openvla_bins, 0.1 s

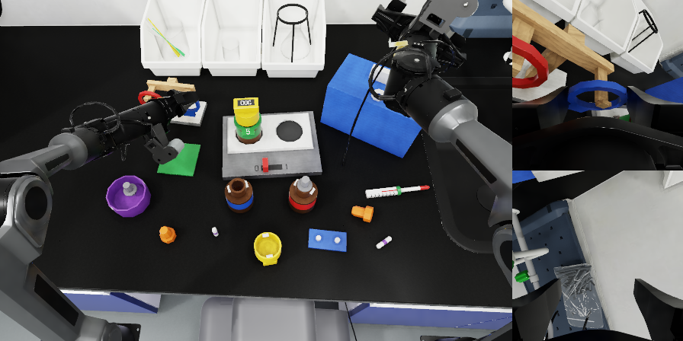R 293 -267 610, 39 -67 63, -86 -50 -1, 86. L -161 -150 769, 58 -43 70, 67 -24 -70, 64. Camera 697, -4 -48 -87

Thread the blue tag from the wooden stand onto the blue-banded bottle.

128 128 128 128 128 128 255 127 130 127 127 127 128 68
